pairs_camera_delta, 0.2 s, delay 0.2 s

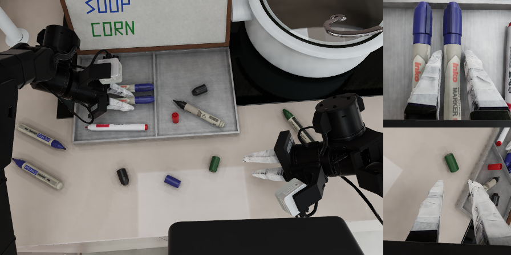R 116 74 610, -78 16 60, -46 -79 -39, 30. L -142 -60 732, 73 18 66, 8 93 -35, 25. Camera 684, 0 -35 -94

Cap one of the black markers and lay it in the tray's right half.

R: position x=+20 y=-2 z=+3 rotation rx=-3.5 ry=+0.3 rz=+6.3 grip=+1 | L: position x=+1 y=-5 z=-13 rotation rx=+0.4 ry=+0.0 rz=+0.3 grip=+1
